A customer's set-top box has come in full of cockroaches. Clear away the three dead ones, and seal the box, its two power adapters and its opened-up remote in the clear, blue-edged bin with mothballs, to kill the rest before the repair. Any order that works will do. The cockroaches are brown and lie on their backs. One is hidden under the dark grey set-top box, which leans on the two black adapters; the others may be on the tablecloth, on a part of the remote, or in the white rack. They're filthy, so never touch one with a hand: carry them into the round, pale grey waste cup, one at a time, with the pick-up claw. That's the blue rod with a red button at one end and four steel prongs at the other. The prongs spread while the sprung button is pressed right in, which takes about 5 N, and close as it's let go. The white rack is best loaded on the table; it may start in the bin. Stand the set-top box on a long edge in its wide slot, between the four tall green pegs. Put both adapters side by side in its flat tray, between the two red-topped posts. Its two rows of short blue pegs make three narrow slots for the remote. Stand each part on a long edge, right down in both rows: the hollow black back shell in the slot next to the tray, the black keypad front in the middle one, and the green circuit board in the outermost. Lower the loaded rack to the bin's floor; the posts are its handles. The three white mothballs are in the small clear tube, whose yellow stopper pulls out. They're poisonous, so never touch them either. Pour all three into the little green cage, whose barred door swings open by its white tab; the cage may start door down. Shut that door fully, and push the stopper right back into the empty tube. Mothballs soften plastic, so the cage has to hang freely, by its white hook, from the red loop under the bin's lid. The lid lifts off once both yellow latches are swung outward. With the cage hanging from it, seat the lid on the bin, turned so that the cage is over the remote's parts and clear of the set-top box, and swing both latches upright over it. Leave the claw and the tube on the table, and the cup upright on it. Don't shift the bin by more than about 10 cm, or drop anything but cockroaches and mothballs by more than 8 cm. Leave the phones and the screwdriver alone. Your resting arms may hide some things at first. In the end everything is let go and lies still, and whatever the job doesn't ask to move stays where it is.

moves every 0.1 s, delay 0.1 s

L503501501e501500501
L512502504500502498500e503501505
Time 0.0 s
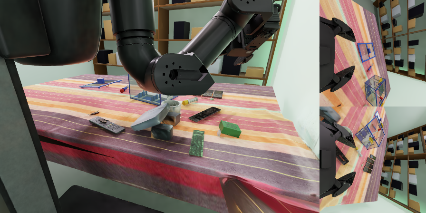C522 R564527426493557581600503507093e499520340 L356524492554557561574501433092e345516381

L525503508500505496500e506503511
L539505513499508494500e510504517
L554505516499511492500e513505523
L567504517500514491500e516505527
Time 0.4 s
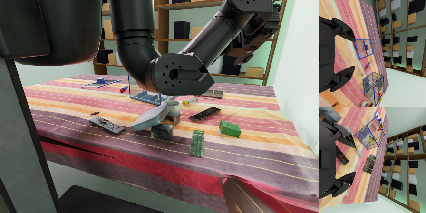C522 R564527426493557581600503507093e499520340 L367525496562554557569496428092e348517385

L578502516500517491500e519504531
L587499514500519491500e522502535
L597494510500521491500e524500539
L603491504500523493500e526497541
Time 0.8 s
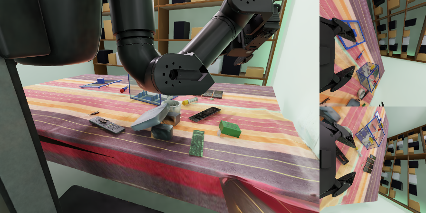C522 R564527426493557581600503507093e499520340 L398526502580546540549489414092e355518398

L607488498501525495500e528493544
L608486490502526496500e529489545
L606486482502527499500e530485544
L600488476503527502500e530481544
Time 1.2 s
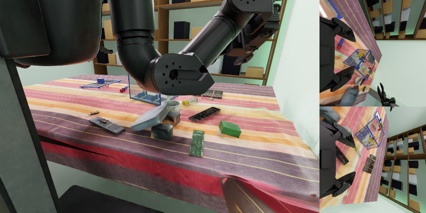C522 R564527426493557581600503507093e499520340 L439521501591540511517488402092e365515414

L592489470504527504500e530477543
L582495466505526507500e529474540
L570502465506524510500e528470538
L557508467507523513500e527468535
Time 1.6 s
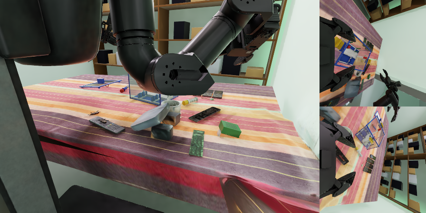C522 R564527426493557581600503507093e499520340 L474518490587546481482494402092e377506431

L543514473509521515500e525465532
L531517480509518516500e523464529
L518521489510515517500e521464525
L507523498511512518500e519464522
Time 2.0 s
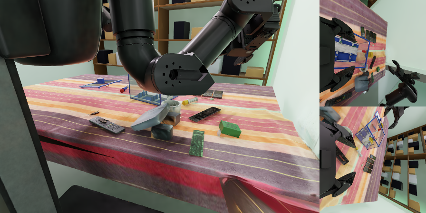C522 R564527426493557581600503507093e499520340 L490523480568565466457498410092e386492443

L498522507511510518500e517465519
L491519515511508517500e515466516
L485515522511505516500e512468513
L481511526511504515500e510471510
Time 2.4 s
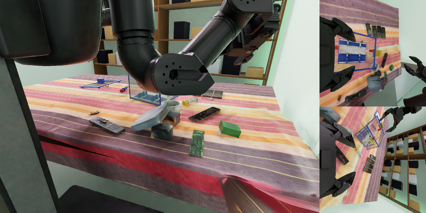C522 R564527426493557581600503507093e499520340 L488531484546583469446499416092e392479450

L480507527510503513500e509474508
L481504525508501511500e507478506
L483502522507500509500e506482504
L488500517506500507500e505487503
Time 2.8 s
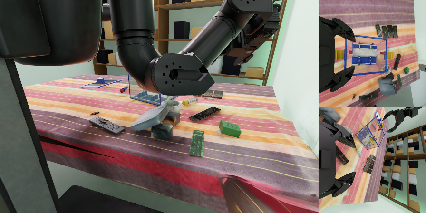C522 R564527426493557581600503507093e499520340 L481534494530593479444499417092e395470453

L493499511504500504500e504492501
L498500504e502496500
hold
hold
